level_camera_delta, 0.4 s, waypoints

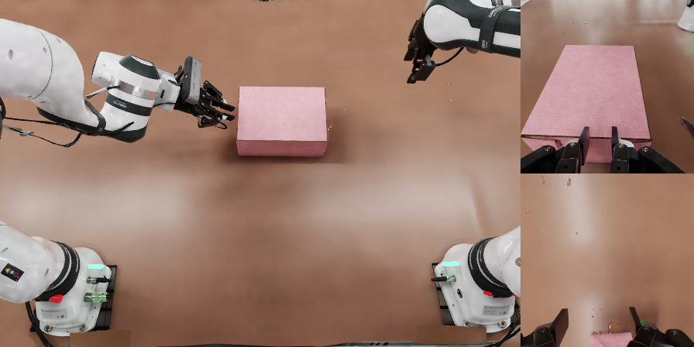R 372 777 595, -2 100 -2, -5 -2 -100, 69. L -96 881 535, 81 58 0, 0 1 -100, 28. Camera 1020, -1 93 37, 100 1 0

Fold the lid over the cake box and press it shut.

R500500500500500500499 L387475521499501499542
